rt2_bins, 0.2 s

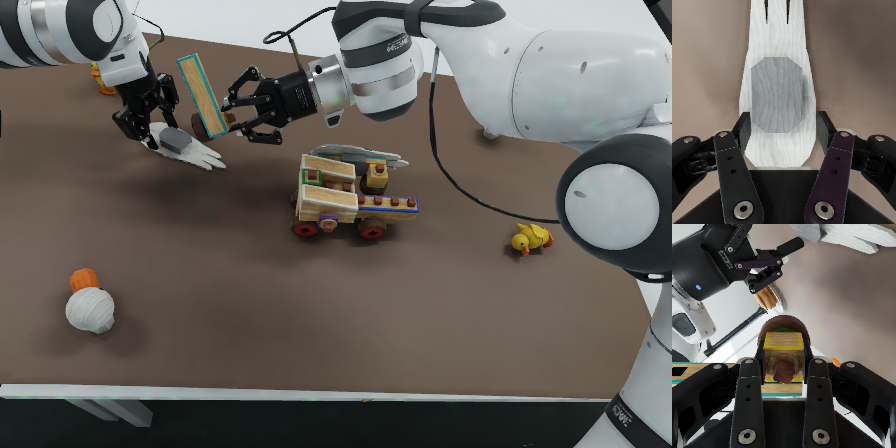R 552 105 146, -22 91 -35, -49 -41 -77, 32. L 618 233 21, -11 -24 -96, -91 42 0, 62. Camera 8 11 714, 52 -15 -84, -2 -99 16

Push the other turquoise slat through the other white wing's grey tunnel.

0 128 128 128 128 128 128 255 128 128 127 129 128 127 190
